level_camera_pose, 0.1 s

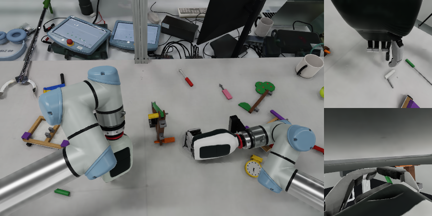R 128 788 357, -60 40 69, -78 -8 -63, 0, tips 21 117 197, 29 132 198, 11 102 144, -14 105 142, -31 108 141. L -206 753 226, -59 77 23, 49 57 -66, 22, tips -28 102 209, -31 138 211, -15 98 148, 10 103 143, 26 109 141. Camera 804, 4 85 52, 100 -4 0
R532697339440540569422492437000t500500500i500500500m500500500r500500500l500500500 L448688307441577523549557434022t500500500i500500500m500500500r500500500l500500500

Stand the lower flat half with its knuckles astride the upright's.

R532697339440540569422492438000 L436683307461592506566532431030t500501500i500499500
